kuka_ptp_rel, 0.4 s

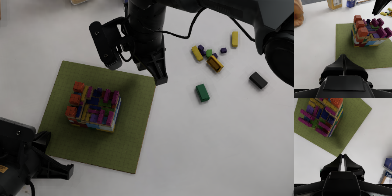R joints 45 124 -87 5 58 -69, 353 -74 46, -1 7 -100, 100 8 -1, 6. L joints -32 103 -15 1 -43 2, 271 132 13, 62 -40 -68, -54 -84 0, 0. Camera 8 -3 688, 39 -9 -92, -27 -96 -2

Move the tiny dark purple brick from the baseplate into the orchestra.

R: PTP_REL {A1 6.51, A2 -2.36, A3 -1.43, A4 1.21, A5 2.07, A6 17.70}
R: GRIP(0.0)
L: PTP_REL {A1 -0.10, A2 0.00, A3 0.02, A4 -0.12, A5 -0.01, A6 0.02}
